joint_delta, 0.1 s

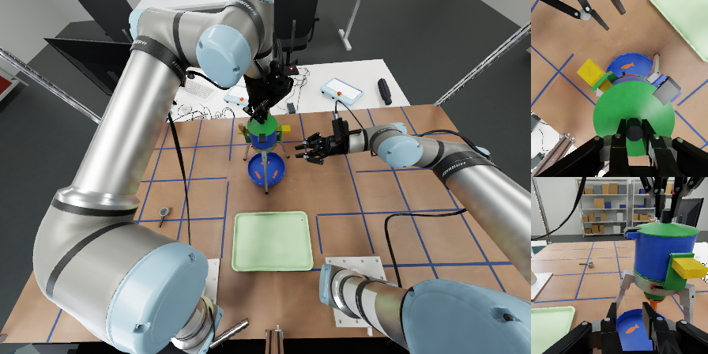R joints 73 -86 109 -80 -23 -126, 512 -128 309, 7 94 -34, 100 -8 0, 32. L joints -112 -118 -45 -104 91 114, 597 6 408, 4 0 -100, -70 71 -2, 21. Camera 182 -19 813, 41 4 -91, -2 -100 -5

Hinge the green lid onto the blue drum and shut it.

R500500500500500500499 L500500500500500500479
